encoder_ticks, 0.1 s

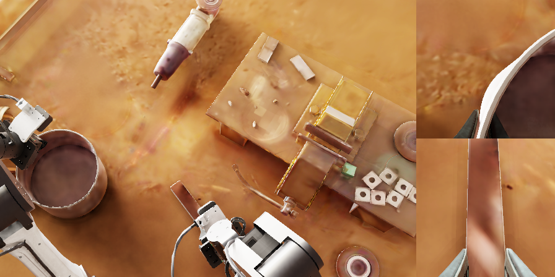R joints 53 126 26 52 4 4, 221 46 20, 46 50 -74, 74 -67 0, 30. L joints 48 122 74 -36 30 75, 325 466 101, 43 -27 -86, -48 -88 4, 8. Camera 4 6 1226, 34 7 -94, 20 -98 0
2653,3482,2343,2644,2094,2094,30,2593,3438,2896,1634,2395,2898,8

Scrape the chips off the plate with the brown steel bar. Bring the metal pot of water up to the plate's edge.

2653,3482,2343,2644,2094,2094,0,2594,3434,2897,1638,2391,2904,0
